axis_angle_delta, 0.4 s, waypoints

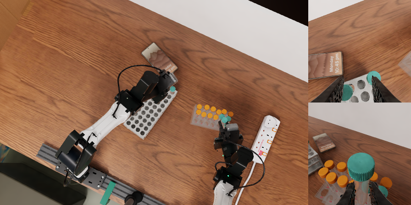R 414 -177 177, 79 52 -33, 56 -83 3, 14. L 463 81 172, 65 -38 -66, -50 -87 0, 32. Camera 159 -11 1470, 16 8 -98, 44 -90 0

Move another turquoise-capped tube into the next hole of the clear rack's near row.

right position: 0.0 -0.4 -1.2; rotation: 0.09 0.83 -0.55 2.1; gripper: 0.9
left position: 0.0 1.3 -1.4; rotation: 0.09 0.26 0.96 4.8; gripper: 3.2
